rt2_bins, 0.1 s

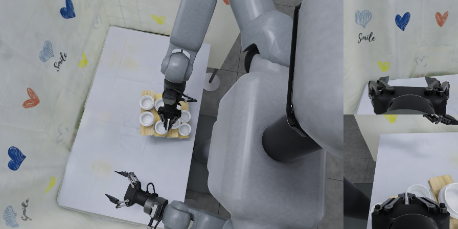R 238 -40 176, -1 56 -83, 100 1 0, 9. L 408 209 214, 94 -15 -30, -16 -99 -2, 89. Camera 198 60 1029, 4 -19 -98, -98 -19 0

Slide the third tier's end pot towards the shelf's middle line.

0 128 128 128 128 128 128 255 128 128 128 128 128 128 0
